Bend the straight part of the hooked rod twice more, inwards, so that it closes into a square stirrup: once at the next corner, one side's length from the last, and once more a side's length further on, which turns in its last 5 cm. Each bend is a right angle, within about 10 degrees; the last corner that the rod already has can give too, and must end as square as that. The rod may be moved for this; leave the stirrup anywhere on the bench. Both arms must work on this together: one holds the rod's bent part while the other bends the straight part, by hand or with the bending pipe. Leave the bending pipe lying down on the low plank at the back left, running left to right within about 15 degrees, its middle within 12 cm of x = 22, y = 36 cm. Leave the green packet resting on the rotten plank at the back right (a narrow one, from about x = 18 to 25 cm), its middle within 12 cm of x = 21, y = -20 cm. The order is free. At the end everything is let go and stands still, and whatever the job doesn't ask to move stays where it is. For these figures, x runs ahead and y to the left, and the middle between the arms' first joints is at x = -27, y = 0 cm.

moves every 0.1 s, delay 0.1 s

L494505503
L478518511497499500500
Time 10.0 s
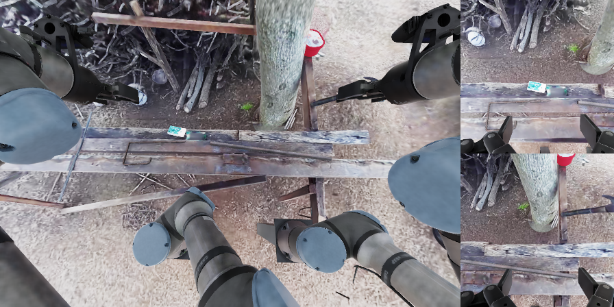C568 R579586325500588548600501498088 L425589328502589545600498498087

L455539522493499501500
L429566532488498501500
L406596539484498501500
L421583531486498501500
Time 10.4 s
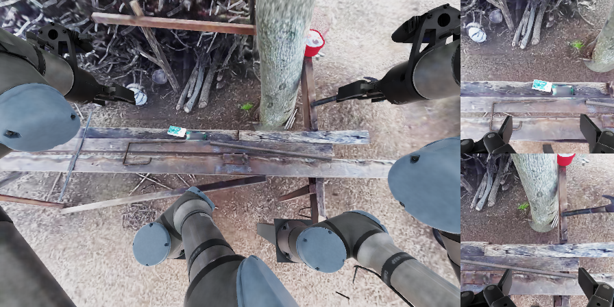C568 R579586325500588548600501498088 L416597333502591540600499499087

L413606529484498501500
L437581519488499501500
L429605516485499501500
L424628510483499500500
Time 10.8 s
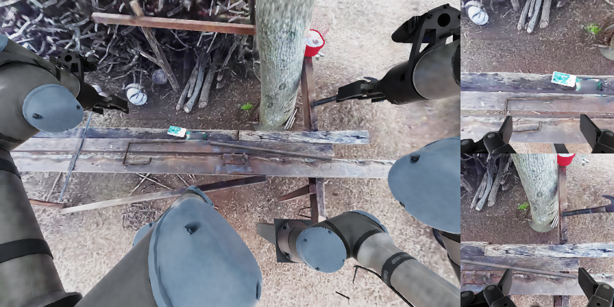C568 R579586325500588548600501498088 L396619340500596529600500500087

L439608506486499500500
L439625499484500500500
L458592496488500500500
L459604490486500500500
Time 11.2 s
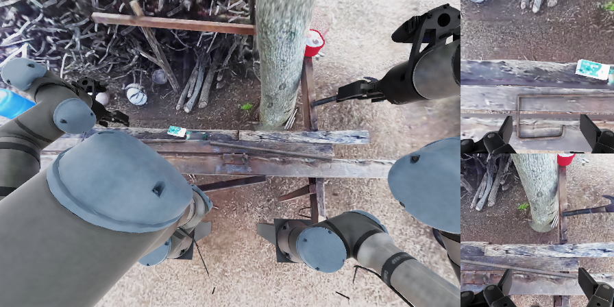C568 R579586325500588548600501498088 L380646343500599517600500501087

L464608484486500500500
L468606481486501499500
L476589482489501499500
L485562486492501499500
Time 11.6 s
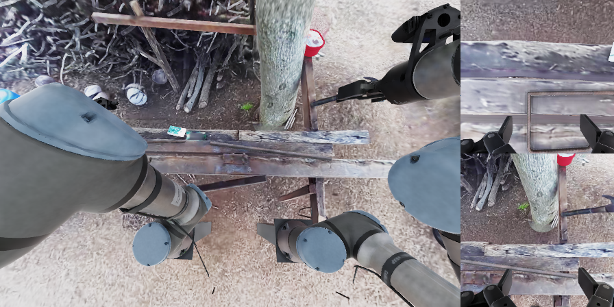C568 R579586325500588548600501498088 L371671340500600505600500501087

L492538491495500500500
L496520494
L498510497
L499505498
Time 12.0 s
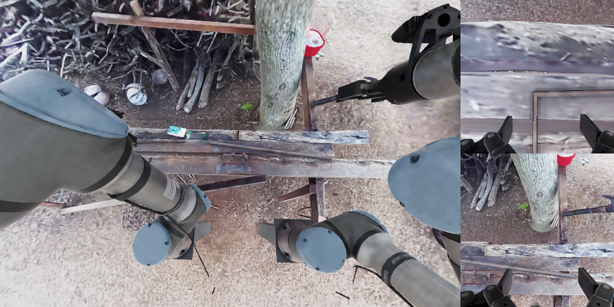C568 R579586325500588548600501498088 L368683337500600500600500500087

L499503499
hold
hold
hold
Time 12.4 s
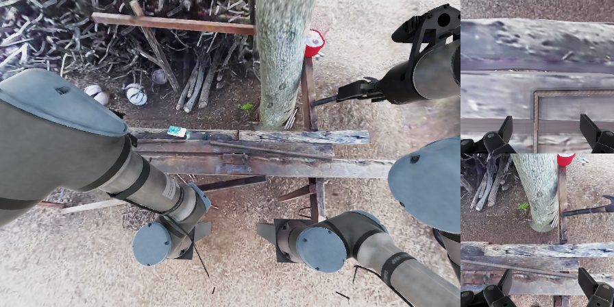C568 R579586325500588548600501498088 L368684337500600500600500500087

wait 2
R498500502
R491500510499497499500
R480500521498494498500
R466500535496489497500
R449501550495484496500
R432505563493480495500
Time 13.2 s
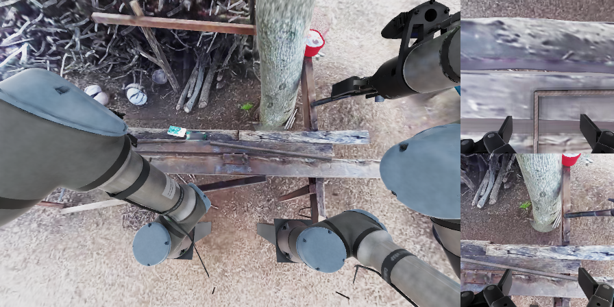C568 R575586329499589546600499503088 L368684337500600499600500501087

R413511574491476494500
R395519582490472493500
R414517565492478495500
R400526567492475494500
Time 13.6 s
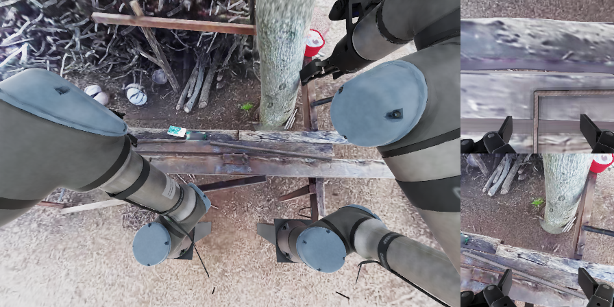C568 R557589346496592539598495521088 L368684337500600500600500501087

R385538568491473494500
R405533554493478495500
R386546556492475494500
R414536540494481496500
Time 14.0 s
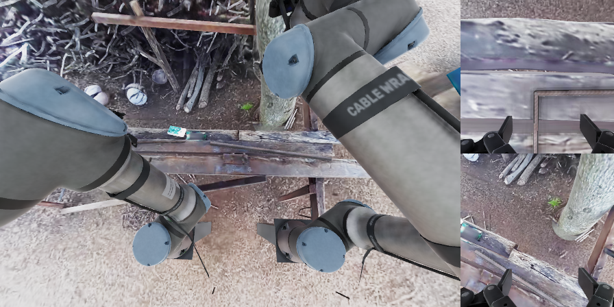C568 R533596362493595532591493541088 L368684337500600500600500501087

R392551542493477495500
R371568541492473494500
R392558532493477495500
R373575529492474494500
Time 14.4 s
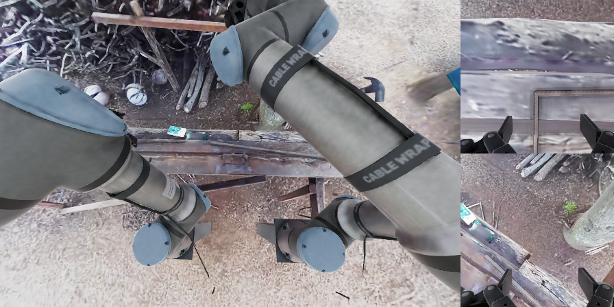C568 R508607372492597524581492558088 L368684337500600500600500501087

R406558519494481495500
R388575514493477494500
R415559509495483496500
R396578503494478495500
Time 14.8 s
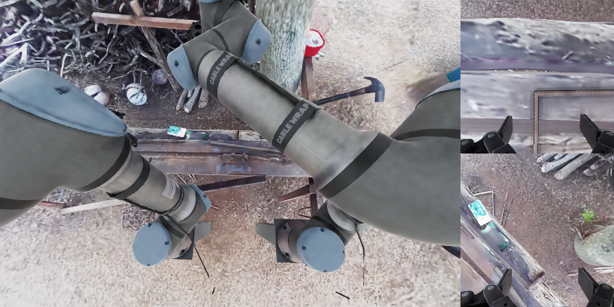C568 R481623378492598517568493573088 L368684337500600500600500501087

R383595496493475494500
R404579495494479495500
R396592487494477495500
R425569488495484496500
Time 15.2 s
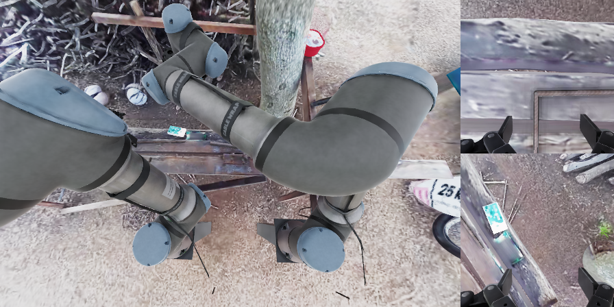C568 R457643378494599510554494584088 L368684337500600500600500501087

R419580481495482496500
R416588475495481496500
R433572479496485497500
R434576475496484496500
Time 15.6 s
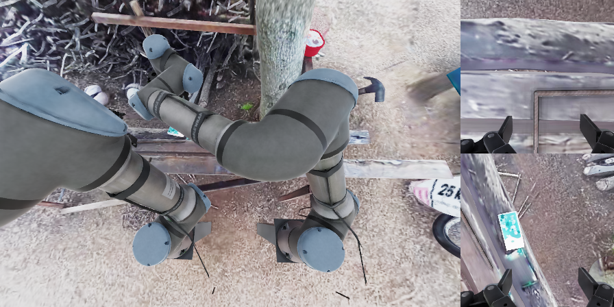C568 R437661375497600505540496591088 L368684337500600500600500501087

R440572474496485496500
R447567475496486497500
R458554479497489497500
R472537485498493498500
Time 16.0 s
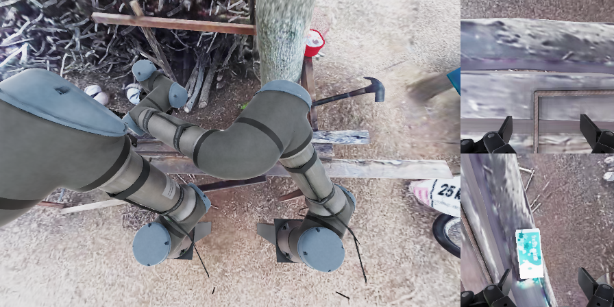C568 R422679369499600502528499596088 L368684337500600500600500501087

R483522491499496499500
R491512495
R495506497
R497503499
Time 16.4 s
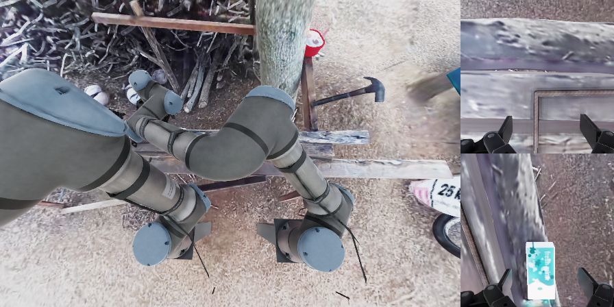C568 R417685366500600501524499597088 L368684337500600500600500501087

R498502499
hold
hold
hold
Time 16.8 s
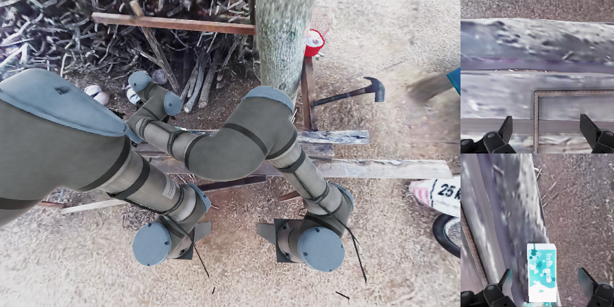C568 R417686366500600500524499597088 L368684337500600500600500501087

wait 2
R500500500500500500470 L495500501500501500460
R499501499500499500470 L491501502500501500460
R499501498500499500470 L487501503500501500460
R498501498 L488501503
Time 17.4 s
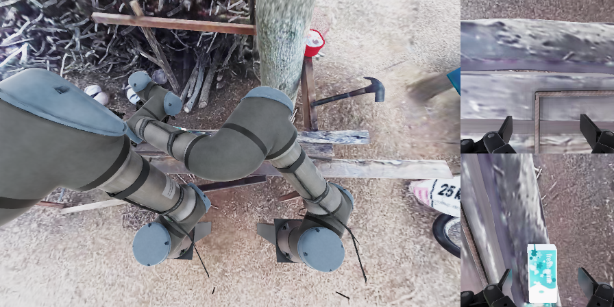C568 R417686366500600500523499597084 L367684337500600500600500500082

R499505498499499500479 L491501502500501500460
R500508498499499500495 L494501502500501500460
R500511499 L497501501500501500472
R500512500 L498500500500500500474
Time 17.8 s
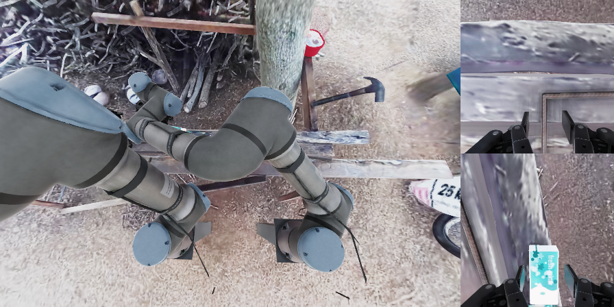C568 R416687365500600500523500597058 L365684338500600500600500499043

R501512500 L499500500500500500481
R501512500 L499500500500500500494
R502510500
R502509500
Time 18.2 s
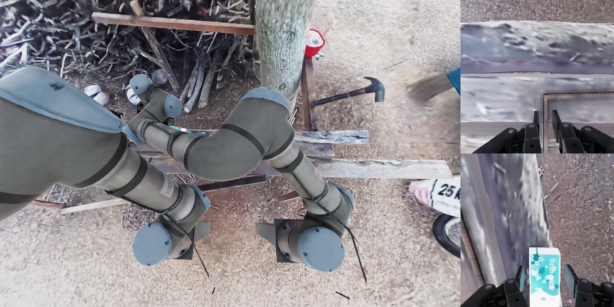C568 R416689365500600500522500598058 L364684338500600500600500499020

R502509500 L500501500
R502508500 L500502500
R501508500 L500502500
R501507500 L500502500
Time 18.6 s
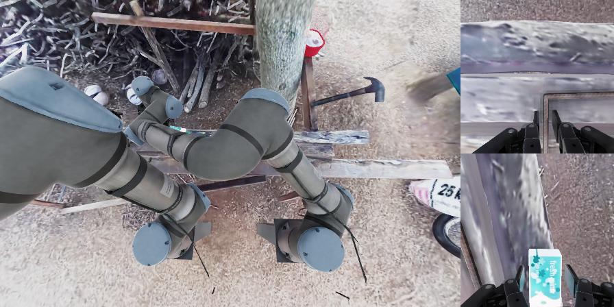C568 R416691365500600500522500598058 L364684338500600500600500499020

R501507500 L500502500
R502506500 L500502500
R502506500 L501502500
R502506500 L501502499
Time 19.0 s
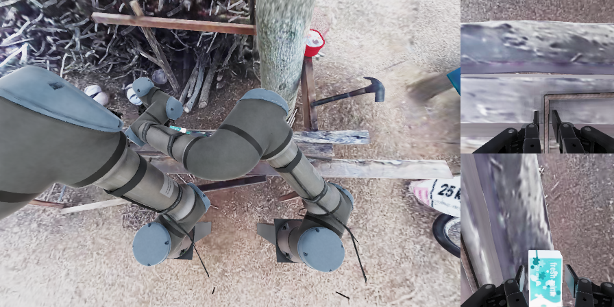C568 R416693365500600500522500598058 L364685338500600500600500499020

R502506500 L501502499
R501505500
R501505500 L500501500
R501505500 L500501500
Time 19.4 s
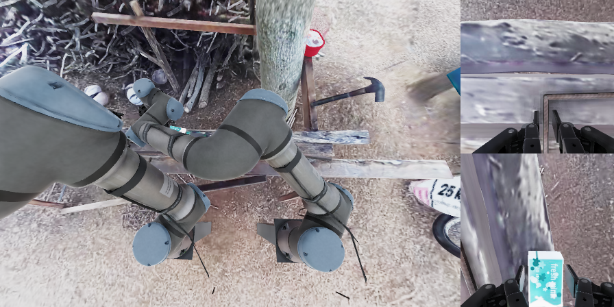C568 R416694365500600500522500598058 L364685338500600500600500499020

R501505500
R502505500 L500501500
R502505500 L500501500
R502504500
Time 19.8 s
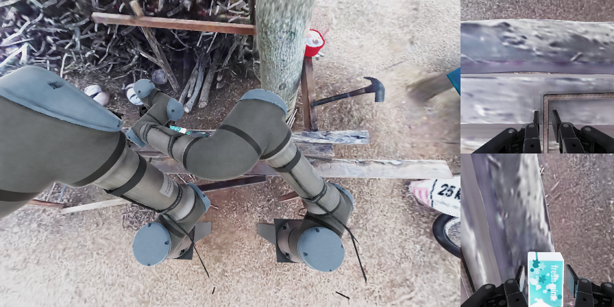C568 R416695365500600500522500598058 L364685338500600500600500499020

R502503500
R501503500
R501502500
R501502500
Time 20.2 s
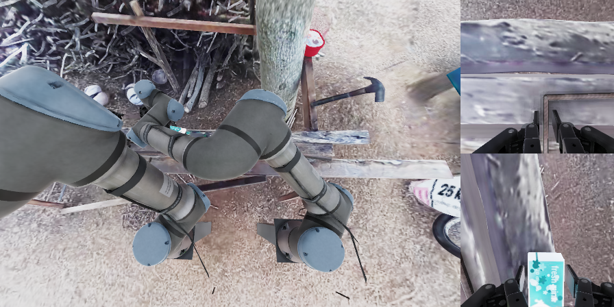C568 R416695365500600500522500598058 L364686338500600500600500499020

hold
hold
hold
hold
R500499500500501500460 L500501500
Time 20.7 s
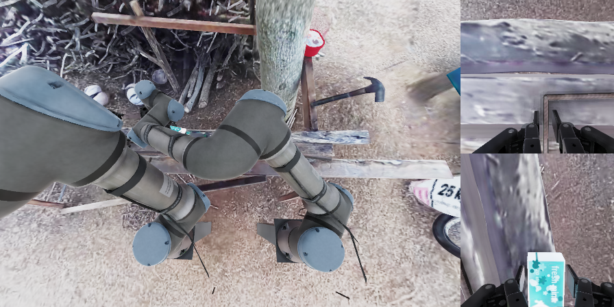C568 R416696365500600500522500598058 L364686338500600500600500499020

R500499500500501500460 L500502500
R500499500500500500460 L500502500
L500503500
R500499500500500500460 L500503500
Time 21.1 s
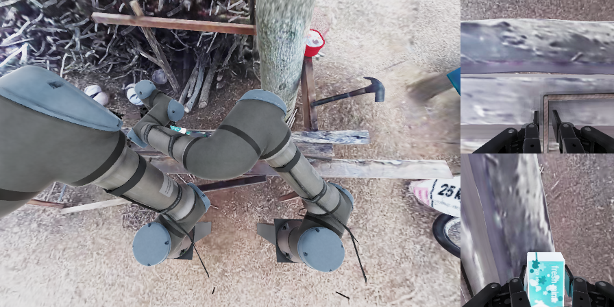C568 R416696365500600500523500597045 L364686338500600500600500499020

R500499500500500500460 L500503500
R500499500501500500460 L500503500
R500499500501500500460 L500503500
L500503500
